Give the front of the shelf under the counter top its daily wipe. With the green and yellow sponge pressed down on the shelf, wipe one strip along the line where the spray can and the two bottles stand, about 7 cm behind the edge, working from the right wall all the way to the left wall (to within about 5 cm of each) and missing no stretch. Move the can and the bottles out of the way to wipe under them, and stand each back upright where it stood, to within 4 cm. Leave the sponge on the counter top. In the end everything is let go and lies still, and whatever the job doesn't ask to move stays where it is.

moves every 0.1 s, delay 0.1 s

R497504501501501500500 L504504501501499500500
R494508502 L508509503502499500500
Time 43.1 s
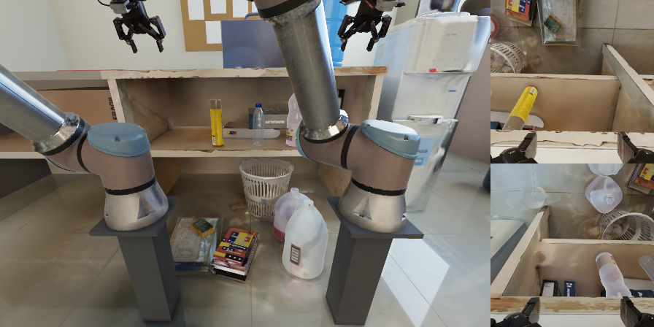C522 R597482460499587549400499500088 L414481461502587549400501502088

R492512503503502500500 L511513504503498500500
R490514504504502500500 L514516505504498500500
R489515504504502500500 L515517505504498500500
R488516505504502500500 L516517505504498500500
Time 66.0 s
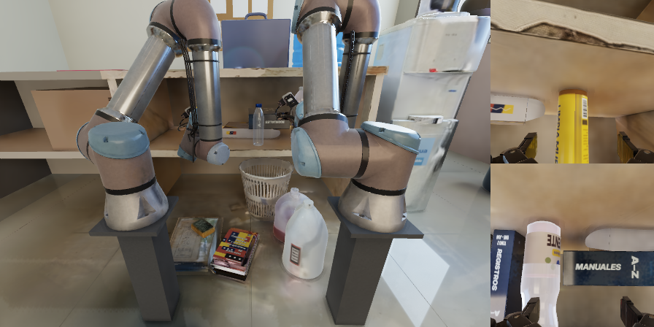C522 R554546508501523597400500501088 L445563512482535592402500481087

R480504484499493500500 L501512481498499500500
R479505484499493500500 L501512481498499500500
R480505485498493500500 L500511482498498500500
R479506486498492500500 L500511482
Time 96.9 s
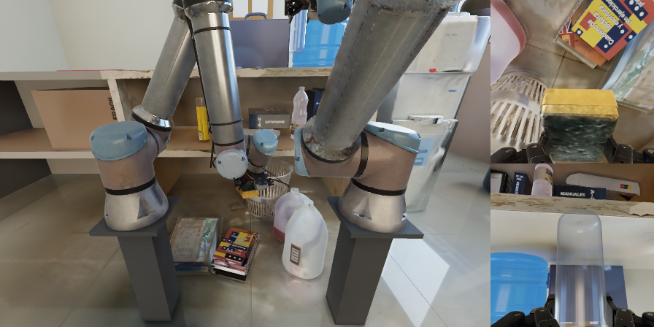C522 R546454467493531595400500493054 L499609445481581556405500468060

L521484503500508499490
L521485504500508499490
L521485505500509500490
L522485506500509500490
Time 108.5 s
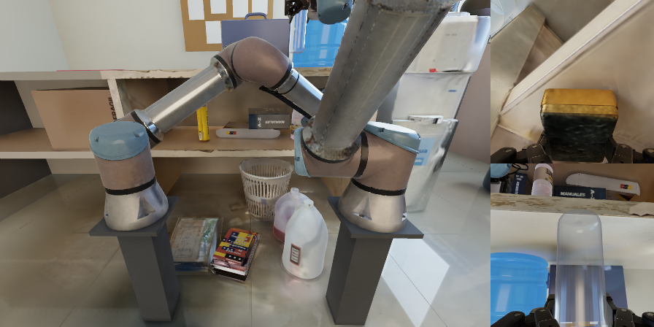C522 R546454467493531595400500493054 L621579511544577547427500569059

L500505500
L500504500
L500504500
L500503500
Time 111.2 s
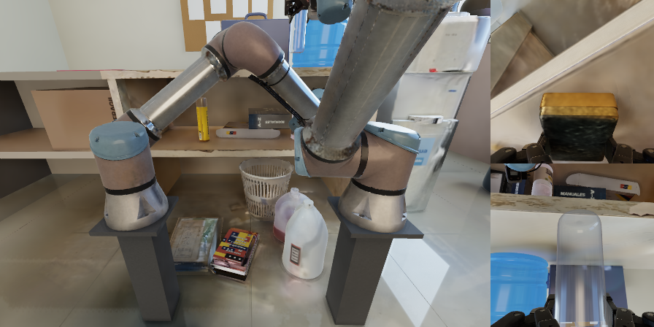C522 R546454467493531595400500493054 L605580512540576551420500561060

L471503501499495501490
L471503502499495501490
L471503502499495501490
L470503502500495501490
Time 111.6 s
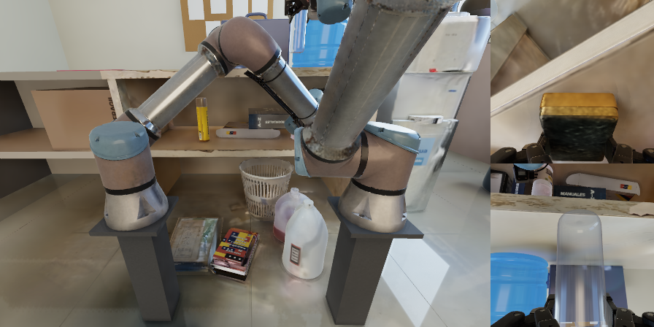C522 R546454467493531595400500493054 L598580512537576553418501557060

L470503502500495501490
L470503501500495501490
L470503501500495501490
L471503501500496501490
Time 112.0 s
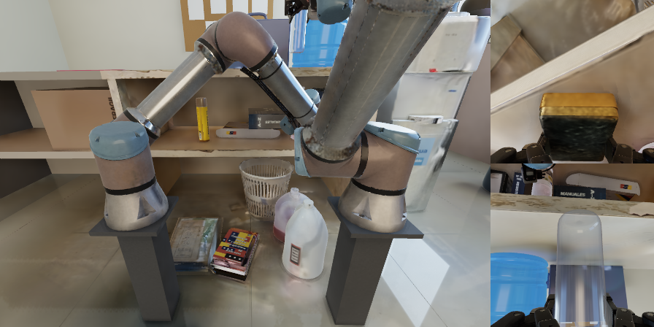C522 R546454467493531595400500493054 L592580512536576554416501554060

L471503501499496501490
L471503501499496501490
L471503501499495501490
L471503502499495501490
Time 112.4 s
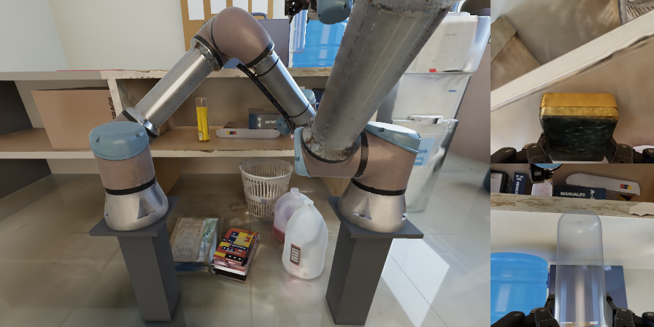C522 R546454467493531595400500493054 L586580512534576555414501551060

L471503502500495501490
L471503501500495501490
L470503501500495501490
L471503501500495502490
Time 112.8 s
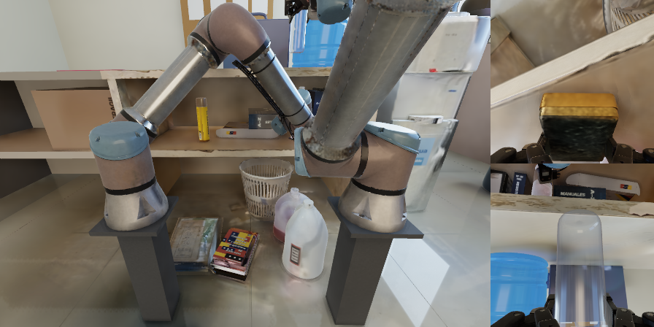C522 R546454467493531595400500493054 L580580512532576557412501548060

L470503501499495502490
L470503501499495502490
L470503501499495501490
L470503501500495501490
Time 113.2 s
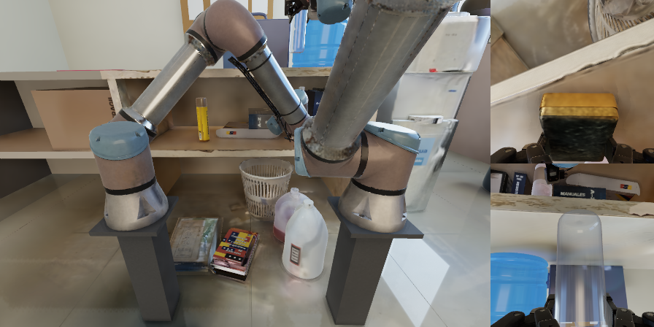C522 R546454467493531595400500493054 L575580513530576558411501545060

L471503501500495501490
L471503501500495501490
L471503501500495501490
L471503501499495501490
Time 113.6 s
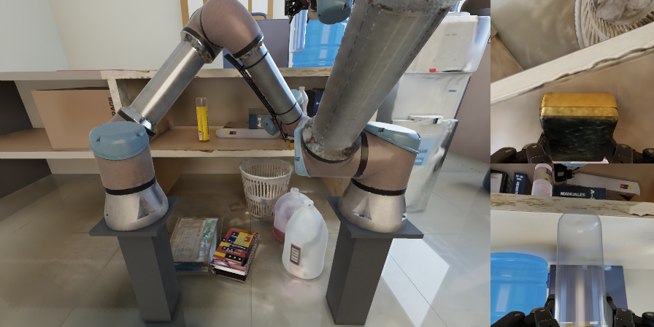C522 R546454467493531595400500493054 L568580513527576559409501542060

L470503501499495501490
L470503501499495501490
L470503501499495501490
L470503501500495501490
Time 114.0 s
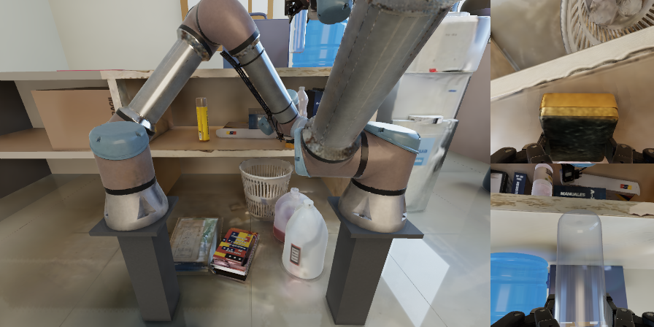C522 R546454467493531595400500493054 L562580513525576560408501538060

L470503500500495501490
L470503500500495501490
L470503500500495501490
L471503500499495501490
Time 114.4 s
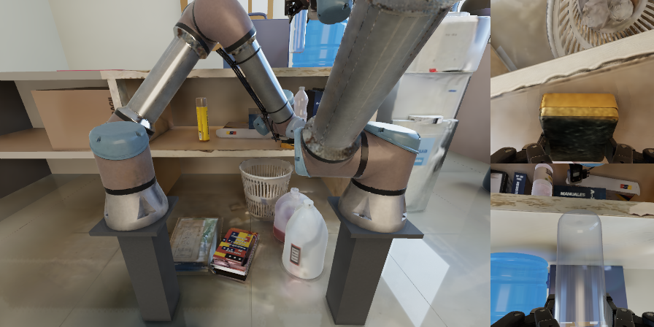C522 R546454467493531595400500493054 L557580513523576561406501535060

L471503501499495501490
L471503501499495501490
L470503501499495501490
L470503500499495501490
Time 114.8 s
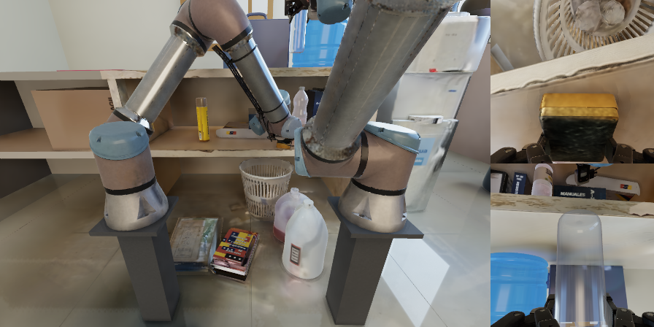C522 R546454467493531595400500493054 L550580513521576561405501531060

L470503500500495501490
L470503500500495501490
L470503500500495501490
L471503500499496501490
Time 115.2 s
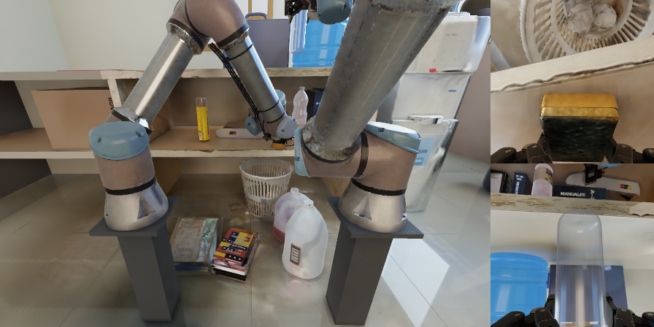C522 R546454467493531595400500493054 L544580514519576562404501528060

L471504500499496501490
L471503500499496501490
L470503500499495501490
L470503500499495502490
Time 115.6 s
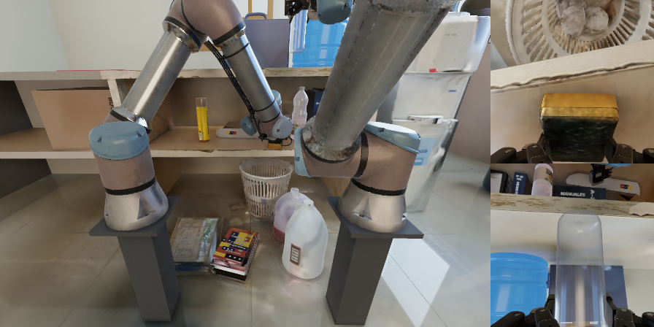C522 R546454467493531595400500493054 L538580514517576563403501525060

L470504500500495502490
L470504500500495501490
L470504500500495501490
L470504500499495501490
